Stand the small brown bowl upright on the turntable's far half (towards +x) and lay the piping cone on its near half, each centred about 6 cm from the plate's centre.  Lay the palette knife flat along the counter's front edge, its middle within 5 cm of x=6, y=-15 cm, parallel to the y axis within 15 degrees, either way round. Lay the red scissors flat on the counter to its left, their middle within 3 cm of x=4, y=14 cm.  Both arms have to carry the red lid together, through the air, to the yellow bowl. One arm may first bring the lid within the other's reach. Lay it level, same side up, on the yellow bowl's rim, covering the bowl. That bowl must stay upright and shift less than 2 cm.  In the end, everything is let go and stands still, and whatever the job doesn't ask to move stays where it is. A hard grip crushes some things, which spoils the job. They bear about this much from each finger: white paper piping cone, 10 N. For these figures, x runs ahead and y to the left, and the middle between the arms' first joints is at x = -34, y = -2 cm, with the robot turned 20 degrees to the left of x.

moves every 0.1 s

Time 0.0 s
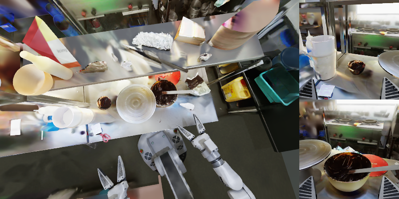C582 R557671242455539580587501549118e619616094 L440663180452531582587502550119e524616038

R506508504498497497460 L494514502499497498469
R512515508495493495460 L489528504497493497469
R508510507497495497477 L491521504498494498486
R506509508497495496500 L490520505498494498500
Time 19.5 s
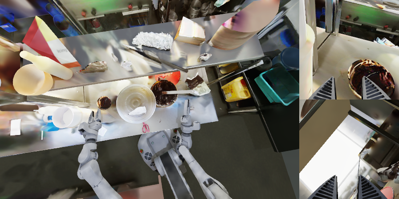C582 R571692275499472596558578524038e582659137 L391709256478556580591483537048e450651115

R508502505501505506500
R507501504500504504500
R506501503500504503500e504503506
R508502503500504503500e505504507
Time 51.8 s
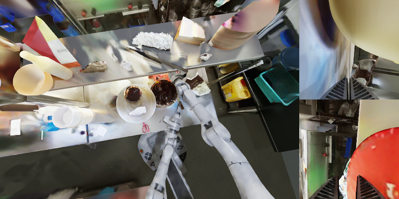C582 R539726362475554580515584448032e577642218 L567725276531518593492403522003e499658140

R499498501
R499498500
hold
R502499501e498497503
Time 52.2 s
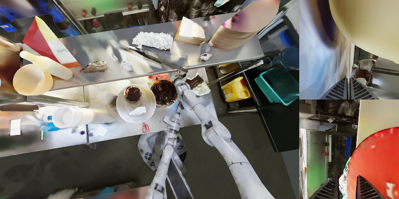C582 R538726362475555580516584447032e578643218 L567725276531518593492403522003e499658140

R502499501e497496503
R498501500e498497503
R497501500e499496504
R502498501
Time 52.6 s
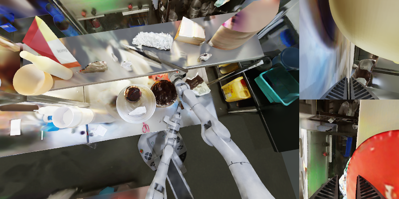C582 R538727362475554580515584448032e577642218 L567725276531518593492403522003e499658140

R502497501
R503498501e496497502
R504499502e493496502
R498505497e496497502
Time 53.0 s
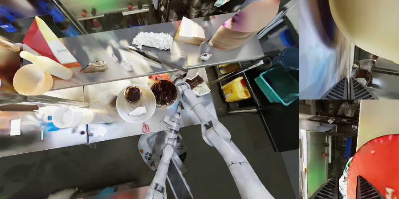C582 R539726362475555580515584448033e577642218 L567725276531518593492403522003e499658140

R499502500
hold
R500499500
hold
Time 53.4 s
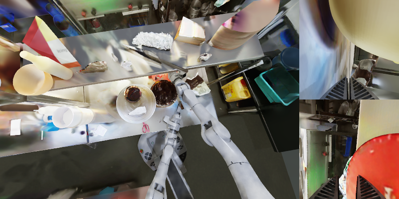C582 R538726362474555580516584448032e577642218 L567725276531518593492403522003e499658140

R502500500
R503500501
R502500501
hold
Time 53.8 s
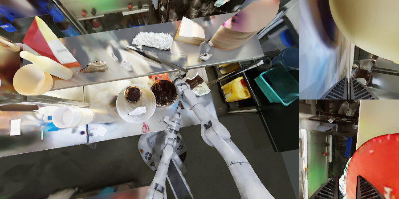C582 R538726362475554580515584448032e577642218 L567725276531518593492403522003e499658140

hold
R501499500
hold
hold
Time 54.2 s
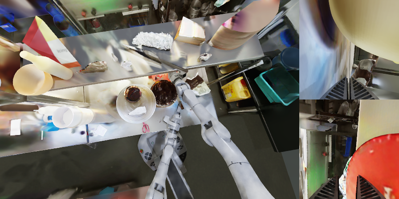C582 R538726362475555580515584448032e577642218 L567725276531518593492403522003e499658140

hold
R501500501
R503491497
R501488495
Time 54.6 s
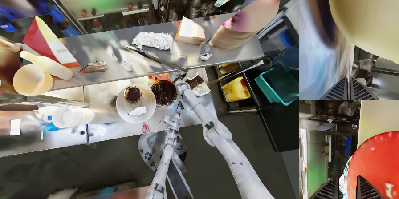C582 R538725362475555580515583447033e582644217 L567725276531518593492403522003e499658140

R506481491
R511482481499499499500
R518484473498498498500
R518491476498498498500
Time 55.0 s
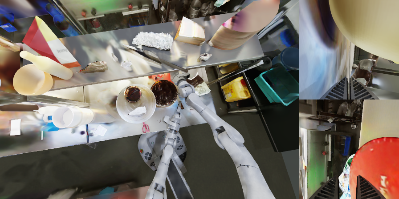C582 R542718354474557578517582446033e599649211 L567725276531518593492403522003e500657140

R517493475497498498500 L500498502502500500500
R517493471497497499500 L500496503504500501500e500494513
R518493471497497499500 L500494504504500502500
R519496469497497498500e533501481 L498492505504500502500
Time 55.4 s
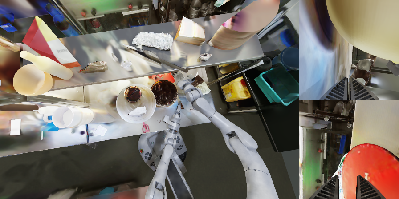C582 R549715344473561575521580443033e614649206 L567725277531515594494402518002e500656143

R519494468497497498500e532499480 L500490504504500501500
R517498466496497498500 L502489502504500501500
R517500466497497498500 L502488502504501501500
R517499466498498499500 L502488502504501501500
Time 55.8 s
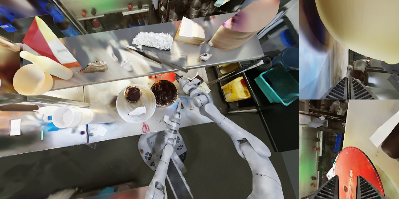C582 R556712332471564571524577441033e626647199 L566722277531512594495401514002e500656144

R513502471497498499500 L502490502
R510506474 L502493501
R507505478 L502495501
R506506479 L502497500
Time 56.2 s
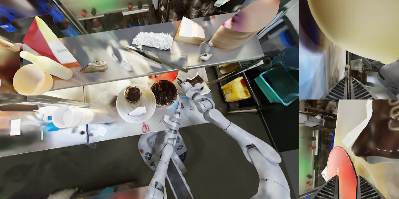C582 R560714322471566570526575439033e634645193 L566720278531510595496401512002e499656144

R504504484e507502486 L502497500
R503504487e505502488 L502498499e498497505
R500505488 L503498499e498497506
R499502491 L496496504
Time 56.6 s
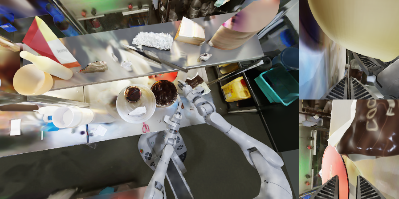C582 R562717317471566569526575439033e636645189 L566720278531510595496401512002e499655144

R500500494 L500498501
R500499495 L502499499
R500499495
R500499496
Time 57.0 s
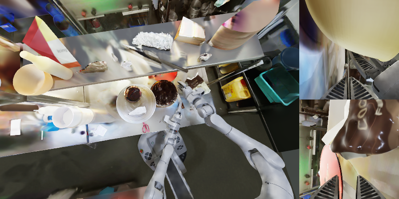C582 R563718315471566569526575439033e637645188 L567719278531510594496401512002e499655145

R500499496
R500498498
R499497499
R498496501
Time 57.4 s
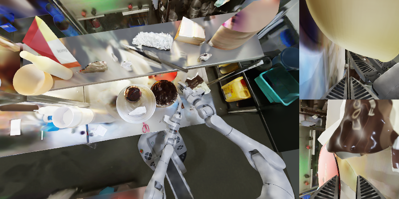C582 R563718314471566569526575439033e638645187 L567720278531510594496401512002e499655145

R498496501
R498496502
R498496502
R499496501
R499497501
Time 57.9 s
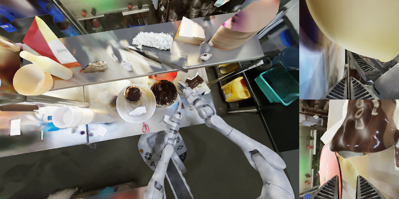C582 R563717314471566569526575439033e638645187 L567720278531510594496401512002e499655145

hold
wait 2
R494498513
R488496526
R488494521
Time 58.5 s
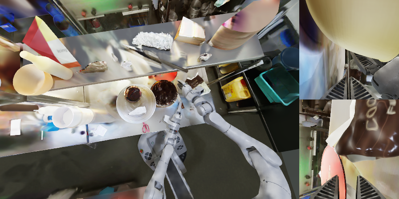C582 R561717320472566570526575439033e634646190 L567720278531510594496401512002e499655145

R489501518
R490512514
R489510515
R491504511
